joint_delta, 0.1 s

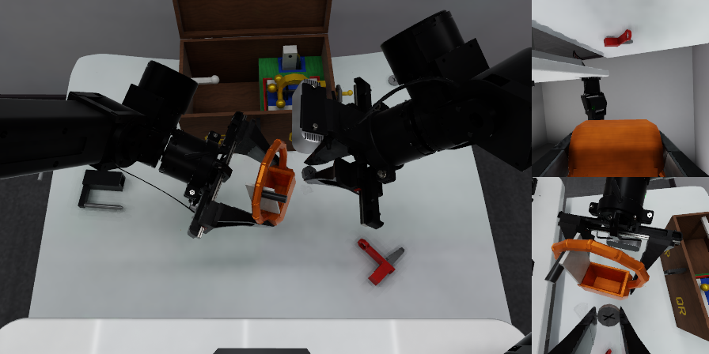R joints 30 79 57 -39 -34 -46, 235 -65 214, 6 68 -73, 99 -10 -1, 20. L joints -29 106 56 -12 65 -115, 230 -19 158, -32 -88 -36, 93 -36 5, 72. Camera 5 2 691, 43 -2 -90, -5 -100 0

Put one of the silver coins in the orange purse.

R511504492525484493489 L500500500500500500489
